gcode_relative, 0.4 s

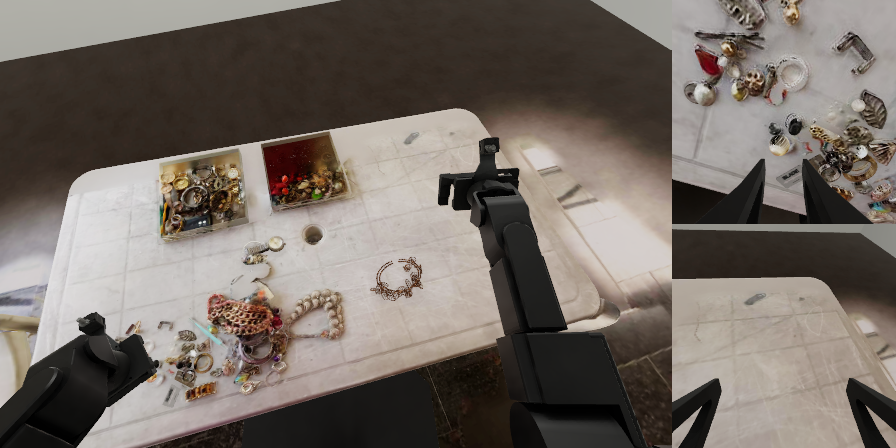R 616 -271 150, 86 -9 -50, -2 -99 15, 99. L 256 364 46, 0 -1 -100, 61 -79 1, 28. Base. Camera 217 27 650, 50 -2 -87, -2 -100 1

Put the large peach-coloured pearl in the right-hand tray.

T2 G91 G1 X-0.8 Y6.6 Z-8.3 A0.7 B-0.1 C-0.7 S28.6
